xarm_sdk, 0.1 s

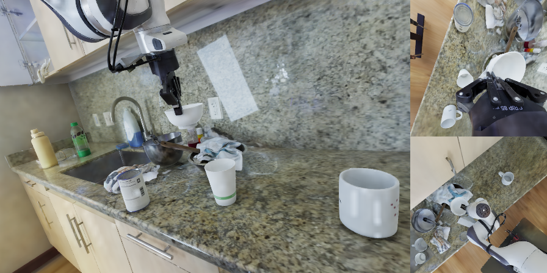R 575 -24 443, 27 10 -96, 92 27 29, 6. Camera 89 -351 499, 86 45 -25, 42 -89 -18
arm.set_servo_cartesian([575.4, -23.9, 442.8, 163.2, -0.7, 106.9])
arm.set_gripper_position(56)

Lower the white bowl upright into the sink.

arm.set_servo_cartesian([561.6, 13.4, 461.6, 162.0, -0.2, 105.3])
arm.set_gripper_position(0)
